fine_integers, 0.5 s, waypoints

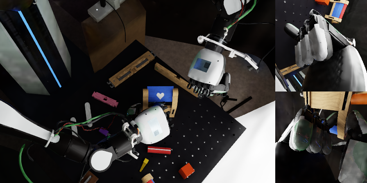R 446 51 79, -70 63 -32, -64 -76 -9, 16, tips 38 93 69, 39 51 73, 24 75 5, 40 72 -8, 55 70 -20. L 568 215 137, 15 13 -98, 11 -99 -12, 24, tips 17 -98 81, 18 -47 82, 14 -73 18, 31 -73 7, 48 -74 -3. Camera 647 -201 913, -28 30 -91, 73 68 0
44608,5144,7868,-21184,7024,14671,1605,3843,9266,6867,3929,5135,7265,2411,7473,542,3995,7220,-771,5513,7047,-1950,56849,21528,13743,-30046,-1489,-2306,2408,1671,-9793,8119,1769,-4700,8158,1420,-7313,1765,3083,-7349,741,4768,-7358,-299

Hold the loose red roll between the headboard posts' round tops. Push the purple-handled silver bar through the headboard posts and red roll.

46875,2494,8165,-21405,7003,14454,3043,3841,9366,6892,3935,5035,7303,2411,7473,542,3995,7220,-772,5511,7047,-1952,56853,21530,13747,-30046,-1491,-2307,2982,1676,-9728,8106,1771,-4771,8134,1422,-7313,1768,3082,-7349,738,4768,-7358,-299
